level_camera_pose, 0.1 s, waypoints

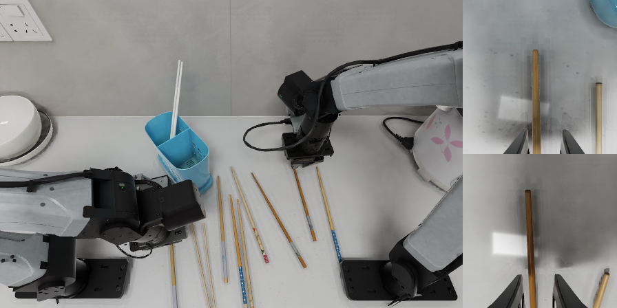R 161 545 342, -3 100 4, 99 2 11, 23. L -134 545 175, 5 97 23, 97 -10 21, 24. Camera 572, -1 83 56, 100 1 0
R540636336497600504599502511023 L466636294505597523597490521024

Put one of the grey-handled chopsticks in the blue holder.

R539637334498600502599502511023 L466637291506597523597489521023
